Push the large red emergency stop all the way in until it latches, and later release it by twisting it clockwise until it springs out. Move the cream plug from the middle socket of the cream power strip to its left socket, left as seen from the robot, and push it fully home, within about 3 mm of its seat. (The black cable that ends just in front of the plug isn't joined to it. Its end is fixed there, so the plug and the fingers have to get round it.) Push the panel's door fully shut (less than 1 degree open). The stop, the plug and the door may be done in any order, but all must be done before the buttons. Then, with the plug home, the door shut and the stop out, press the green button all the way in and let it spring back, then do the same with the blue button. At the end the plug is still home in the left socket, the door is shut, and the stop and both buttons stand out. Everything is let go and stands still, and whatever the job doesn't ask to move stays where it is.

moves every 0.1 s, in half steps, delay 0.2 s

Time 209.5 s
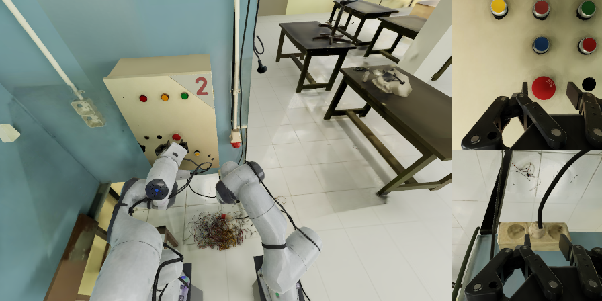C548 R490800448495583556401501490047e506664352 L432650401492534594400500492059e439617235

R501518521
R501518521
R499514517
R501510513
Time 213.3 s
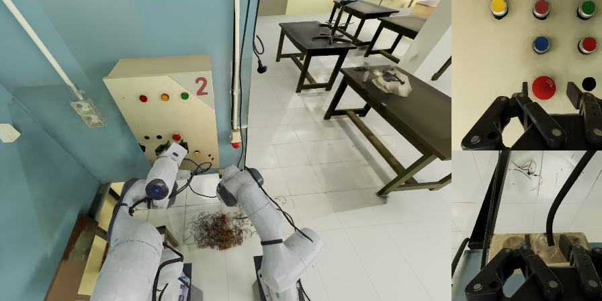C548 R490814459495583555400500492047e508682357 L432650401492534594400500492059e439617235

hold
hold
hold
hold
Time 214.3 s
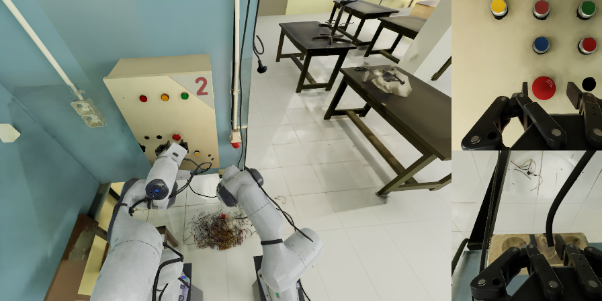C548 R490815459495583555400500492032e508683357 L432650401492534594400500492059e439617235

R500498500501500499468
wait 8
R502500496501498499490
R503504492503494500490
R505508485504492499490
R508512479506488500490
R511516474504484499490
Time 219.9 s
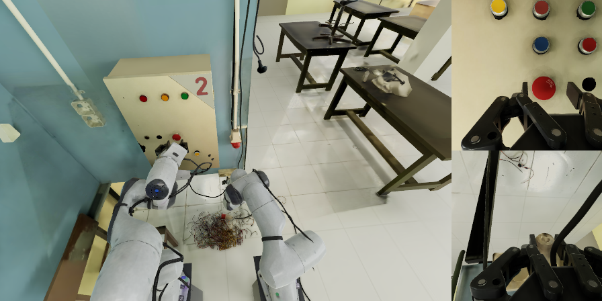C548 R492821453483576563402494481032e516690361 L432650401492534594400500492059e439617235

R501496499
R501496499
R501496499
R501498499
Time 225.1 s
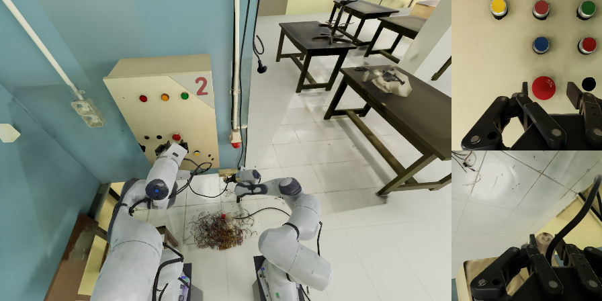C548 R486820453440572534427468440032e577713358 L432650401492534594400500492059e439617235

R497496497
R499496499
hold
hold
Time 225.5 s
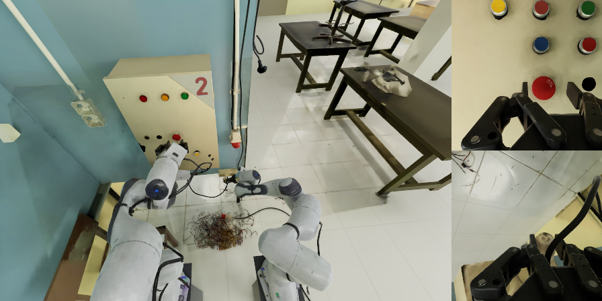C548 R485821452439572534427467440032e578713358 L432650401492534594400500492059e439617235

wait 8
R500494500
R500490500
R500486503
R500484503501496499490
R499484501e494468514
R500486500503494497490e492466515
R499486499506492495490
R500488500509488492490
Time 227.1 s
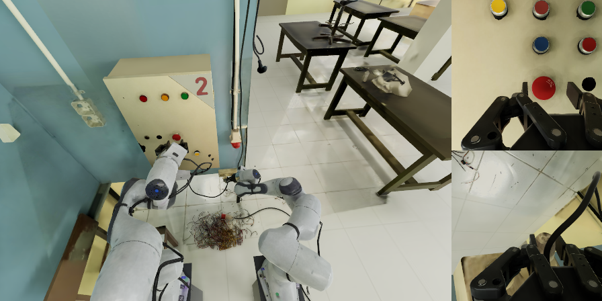C548 R485819453439571534428467439032e578712358 L432650401492534594400500492059e439617235

R500492500513482488490
R503494500517478487490
R503496500520474484490
R503496500522472482490e493480510
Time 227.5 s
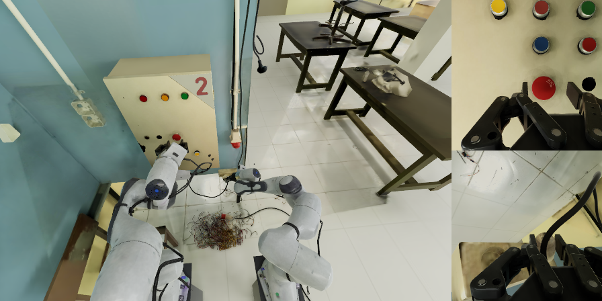C548 R485817454438571534432473432032e578710359 L432650401492534594400500492059e439617235

R501496501522472482490e493480510
R501496501522472482490
R500496500520472484490
R500496500522472482490
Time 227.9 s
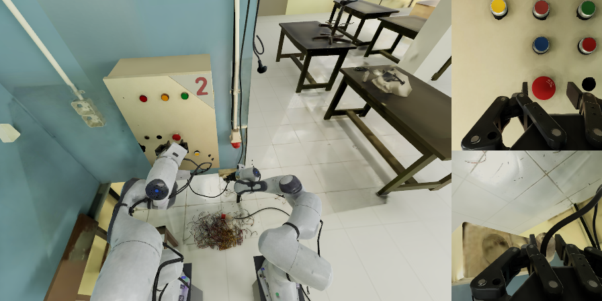C548 R485816454438571534441486421032e578709359 L432650401492534594400500492059e439617235

R500496500522470482490e493480510
R500494500522470482490
R499494501522470482490
R499492501522470482490
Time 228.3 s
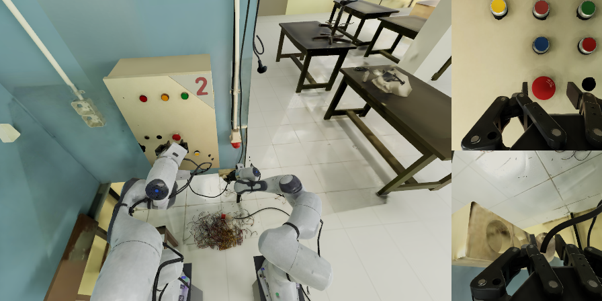C548 R485815455438571534452501412032e578708360 L432650401492534594400500492059e439617235

R499492501523468481490
R499492501525468483490
R497490500525470483490e493478510
R497490500523472484490e491476511
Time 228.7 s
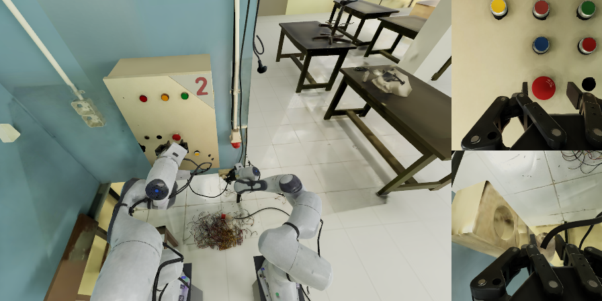C548 R484814455439571534467516407032e578707360 L432650401492534594400500492059e439617235

R496490498520474484490
R494490497519476485490
R494490497512484489490
R493490495507490490490
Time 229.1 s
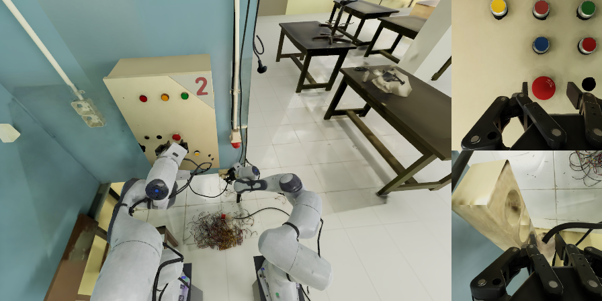C548 R483812455438571534482529406032e578706360 L432650401492534594400500492059e439617235

R493490493500498492490e477454519
R492490491497502491490
R490490490493510490490
R489488491489516491490
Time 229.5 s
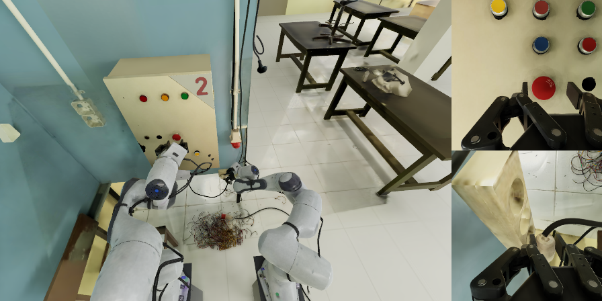C548 R482811454439572533488533406032e576703361 L432650401492534594400500492059e439617235

R490488493485530492490
R490488495482540495490
R490488495480548496490
R489486497480550499490
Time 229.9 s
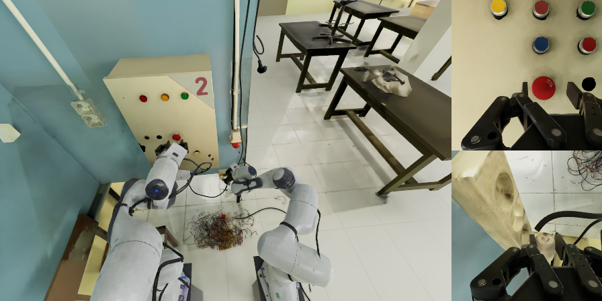C548 R480811452443575535480528406032e569696365 L432650401492534594400500492059e439617235

R489482500482552501490
R487482501484552504490
R489486500487552504490
R489488500488552505490
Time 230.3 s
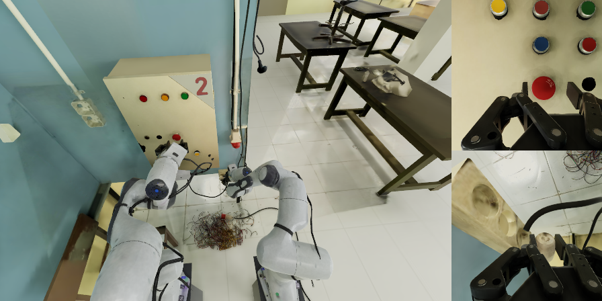C548 R479811451453578540456519412032e554686368 L432650401492534594400500492059e439617235

R486492499490552507490
R484492501490552507490
R483492502491552508490
R481492504494552508490
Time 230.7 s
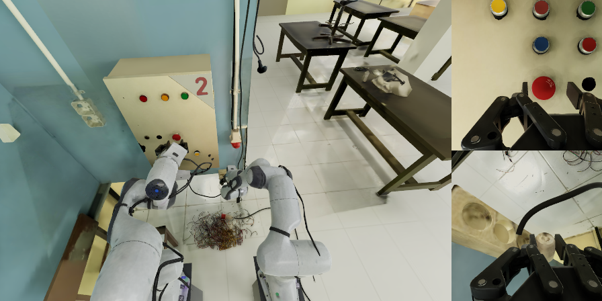C548 R479812451462580546434511426032e540680367 L432650401492534594400500492059e439617235

R480492505495552507490
R479494506495552507490
R477494510495552507490
R474492516498552507490
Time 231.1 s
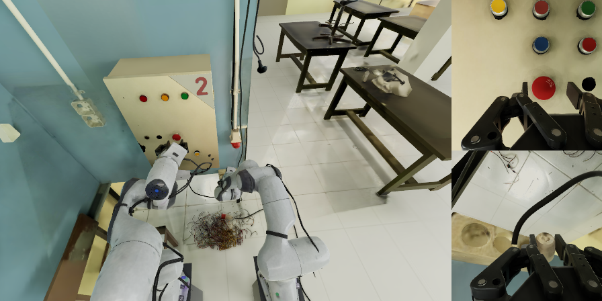C548 R479813450473582551416505447032e527679365 L432650401492534594400500492059e439617235

R471492522500550506490
R466496526498546507490
R462498527501542507490
R461502528501538507490
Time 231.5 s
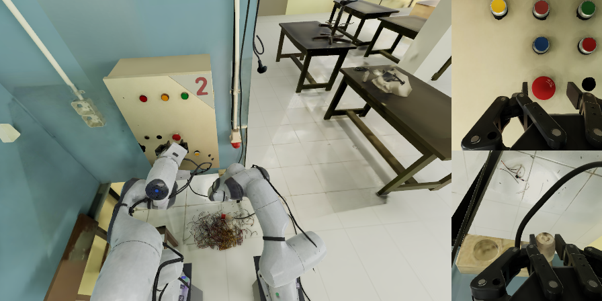C548 R481814449487584553404503472032e513679359 L432650401492534594400500492059e439617235

R462504527503526506490
R459508524504512504490
R460508521506504503490
R467508520504500504490
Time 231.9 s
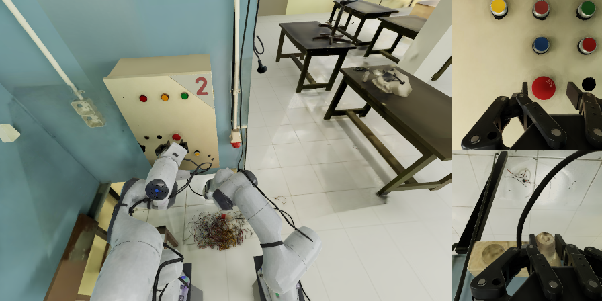C548 R480813450496585553400502491032e501680352 L432650401492534594400500492059e439617235

R468506519504500504490
R464502517504500504490
R465500516504500504490
R470498514
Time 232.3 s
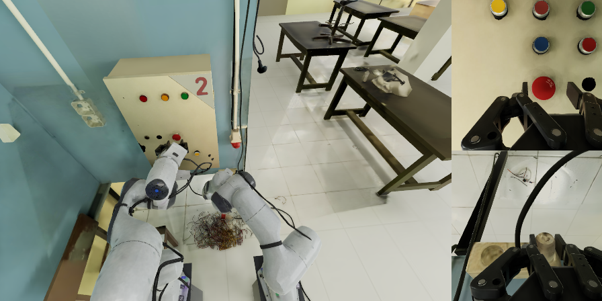C548 R480814451497584553400502492032e499682350 L432650401492534594400500492059e439617235

R478496509
R490498504
hold
R506498500
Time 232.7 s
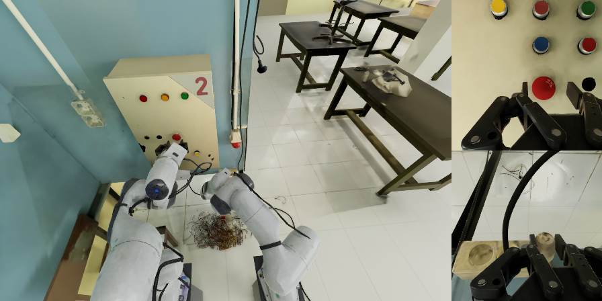C548 R475815453495584555400500492032e498684349 L432650401492534594400500492059e439617235

R506498500
R504498499
hold
hold
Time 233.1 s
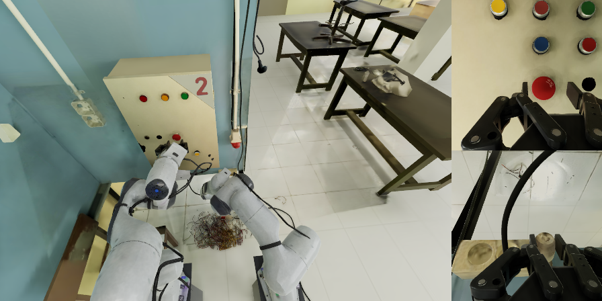C548 R476815453496583555400500492032e497685349 L432650401492534594400500492059e439617235

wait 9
R509500497492500500490
R517502501483500499490
R521500505480500499490
R521494511482500498490
R514490512487500498490
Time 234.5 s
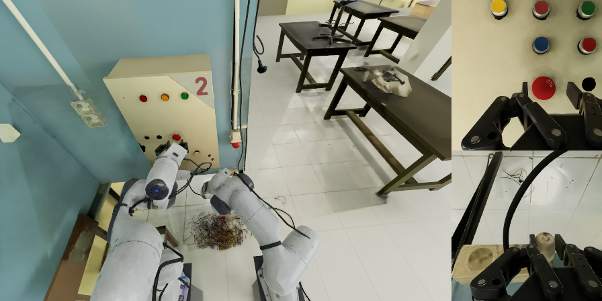C548 R477816452496586551400500492032e498684350 L432650401492534594400500492059e439617235

R507492510493498498490
R500494508
R497496508
R495496510
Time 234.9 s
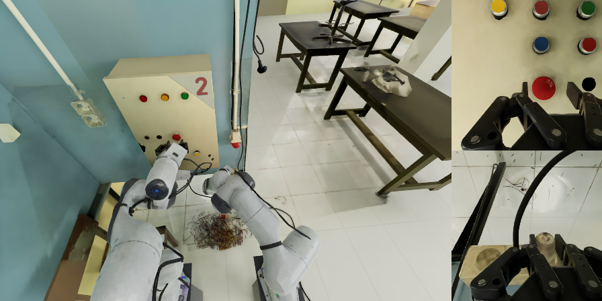C548 R479816453496589545400500492032e499682350 L432650401492534594400500492059e439617235

R497496511
R497494514
R495494515
R495494518
R494494520
R492494521
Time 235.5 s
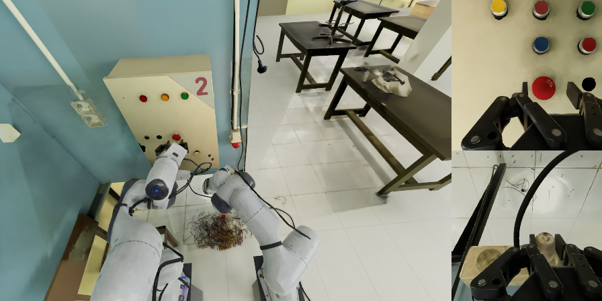C548 R480816453497590544400500492032e499682350 L432650401492534594400500492059e439617235

R492496524
R492496521
R492498518
R492500515
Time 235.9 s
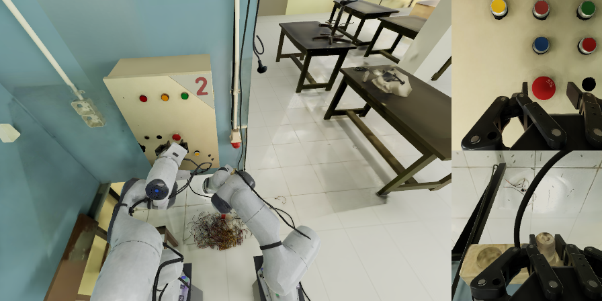C548 R480815454496590544400500492032e499682350 L432650401492534594400500492059e439617235

R492500515
R492500515
R494502514
R495504510
R497506506
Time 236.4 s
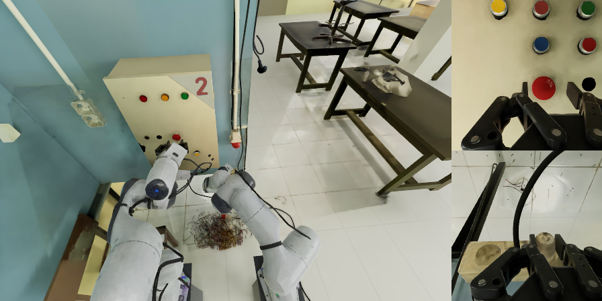C548 R479815455496590544400499492032e499682350 L432650401492534594400500492059e439617235

R499506501
R499504501
hold
hold
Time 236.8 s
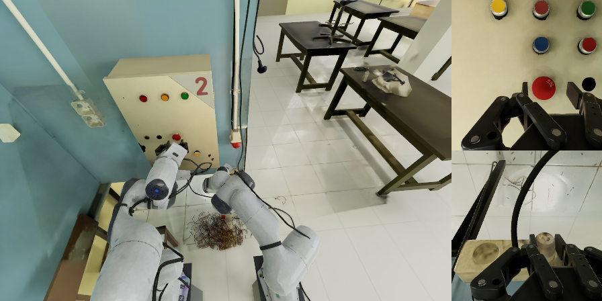C548 R479815456496589544400500491032e499683350 L432650401492534594400500492059e439617235

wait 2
R500498503
R500498506
R498498510
R498498513
R495498515
R494500514
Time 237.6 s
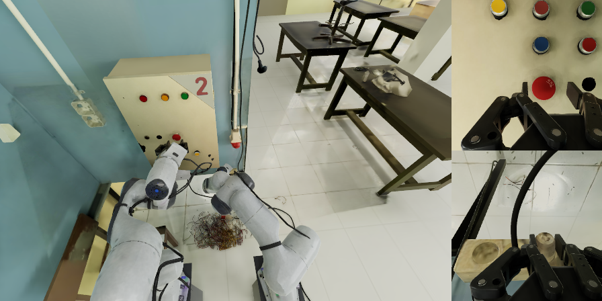C548 R479815456497589545400501491032e498684350 L432650401492534594400500492059e439617235

R494498517
R494498517
R492498521
R492498524
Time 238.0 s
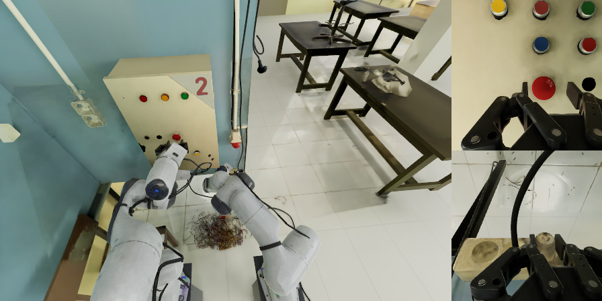C548 R479815457497590544400501492032e498684350 L432650401492534594400500492059e439617235

R492498527
R492498529
R493498531
R493498534
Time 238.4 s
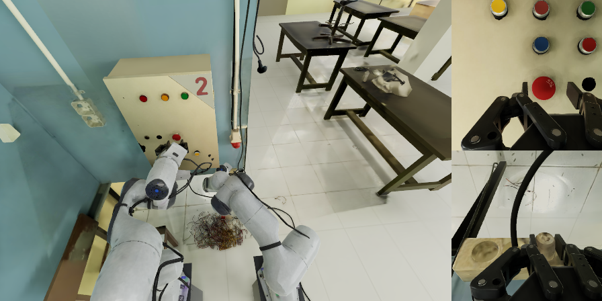C548 R479815457497590543400501492032e498684350 L432650401492534594400500492059e439617235

R493498534
R493498534
R492498532
R491498525
